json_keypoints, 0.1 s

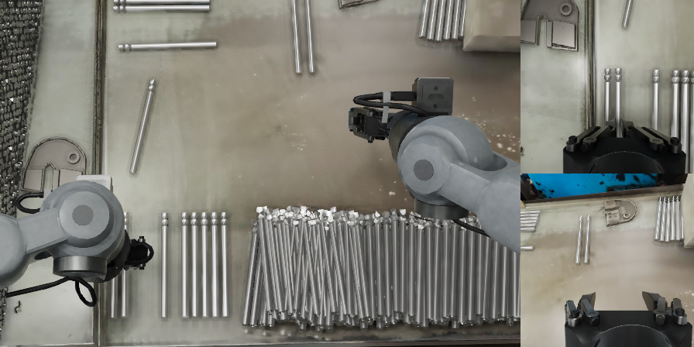R 559 -225 115, 53 9 -84, 3 -100 -9, 70. L 369 141 21, 8 0 -100, 2 -100 0, 10. Camera 112 -49 1229, 31 -1 -95, -2 -100 0
{"right": {"points": [495.2, -236.6, 215.8, 557.3, -180.6, 118.6, 560.2, -270.4, 110.6]}, "left": {"points": [359.1, 140.5, 140.9, 369.2, 126.0, 21.3, 368.6, 155.6, 21.3]}}

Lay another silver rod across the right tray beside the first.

{"right": {"points": [495.2, -236.6, 216.0, 557.4, -180.7, 118.8, 560.2, -270.1, 110.7]}, "left": {"points": [388.5, 135.3, 169.7, 404.3, 124.5, 50.8, 400.8, 144.1, 50.3]}}
